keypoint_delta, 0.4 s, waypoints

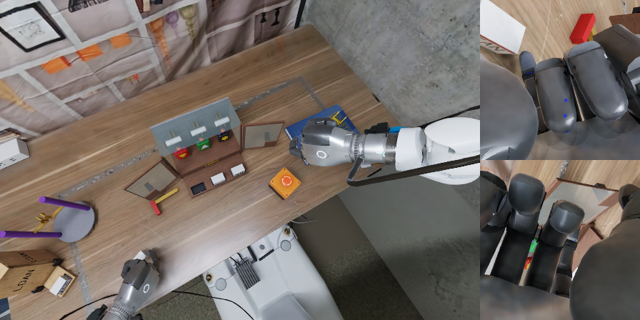R 179 523 245, 1 67 74, 100 1 -1, 42, tips -53 -133 240, -51 -188 240, -11 -127 172, 11 -127 167, 23 -134 139. L -309 740 -73, -64 58 51, 62 1 78, 60, tips -80 131 221, -80 204 221, -32 148 128, -13 151 125, 2 166 111. Camera 776, 0 94 33, 100 0 0

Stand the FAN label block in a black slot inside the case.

R500500500495500500504500500t500500500i500500500 L489509508503499504497498497t500501500i500499500l500500500
